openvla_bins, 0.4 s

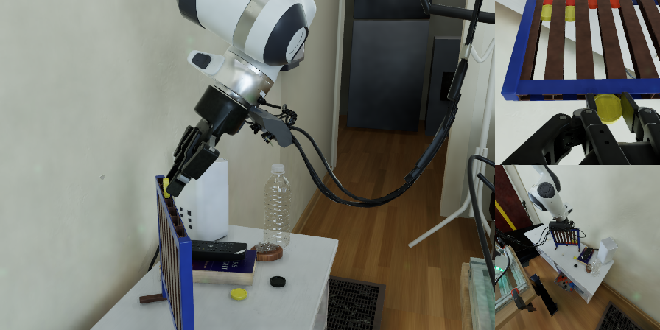R -116 30 769, -55 83 9, 28 29 -92, 30. Camera 524, 0 -95 -30

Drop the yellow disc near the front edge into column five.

128 128 128 128 128 128 1
